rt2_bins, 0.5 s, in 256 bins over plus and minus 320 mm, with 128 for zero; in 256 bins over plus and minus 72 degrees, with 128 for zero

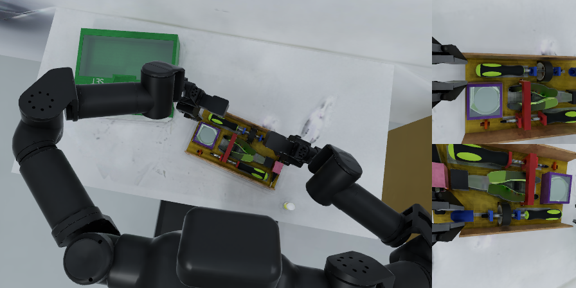R 331 -140 70, 22 34 -91, 96 -23 15, 20. L 393 124 85, -6 -24 -97, -97 23 0, 28. Camera 153 29 1191, 13 3 -99, 17 -98 0

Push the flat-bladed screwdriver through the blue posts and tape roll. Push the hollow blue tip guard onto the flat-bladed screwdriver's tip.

0 130 133 124 128 128 128 255 128 127 122 139 126 128 255
